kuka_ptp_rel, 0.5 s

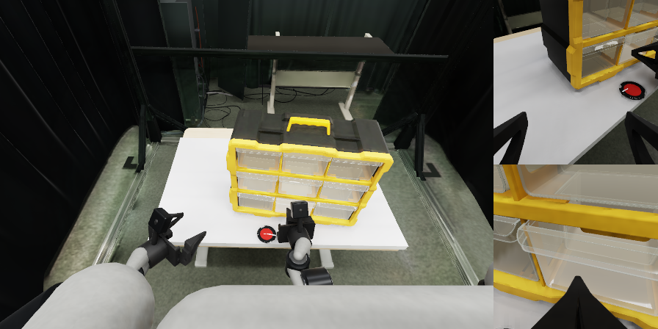R joints 35 2 -12 -100 -13 -6 1, 487 -72 58, 96 13 -26, 13 -99 -1, 0. L joints 41 70 1 -121 35 -21 -17, 394 203 134, 75 -61 -26, -63 -77 0, 84. Torso joints 627. Camera 64 58 704, 70 0 -72, 0 -100 0

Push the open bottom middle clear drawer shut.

R: PTP_REL {A1 -0.87, A2 -0.54, A3 0.30, A4 1.02, A5 -0.01, A6 -0.05, A7 -0.23}
L: GRIP(85.1)
